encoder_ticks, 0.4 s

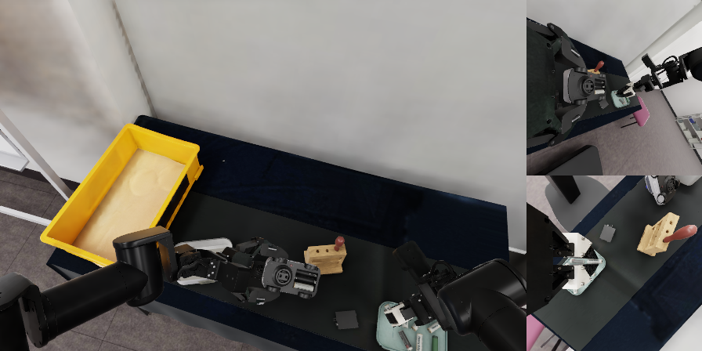R joints -57 -31 92 -60 -58 51 14, 492 -234 42, 10 9 -99, 69 -72 0, 13. L joints -27 39 -65 -68 3 -21 -25, 453 56 193, 31 -78 -55, -90 -5 -43, 76. Camera 179 20 1058, 51 17 -84, 31 -95 0
1401,1694,3095,1365,1388,2628,2207,13,1737,2489,1314,1272,2080,1813,1760,76

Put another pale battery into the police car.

1400,1692,3093,1363,1386,2629,2205,0,1737,2489,1314,1272,2080,1813,1760,36
